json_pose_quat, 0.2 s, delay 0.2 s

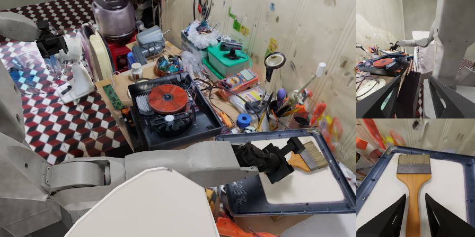R 796 -353 115, 80 -8 -59, -15 -99 -6, 43. L 256 414 226, 13 -99 6, -99 -13 0, 62. Camera 290 -608 835, 30 60 -74, 90 -44 0
{"right": {"position": [0.796, -0.353, 0.115], "rotation": [0.005, 0.888, -0.079, 0.452], "gripper": 0.043}, "left": {"position": [0.256, 0.414, 0.226], "rotation": [0.479, 0.516, -0.454, 0.546], "gripper": 0.062}}

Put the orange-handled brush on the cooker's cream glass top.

{"right": {"position": [0.790, -0.354, 0.148], "rotation": [0.004, 0.889, -0.078, 0.452], "gripper": 0.044}}
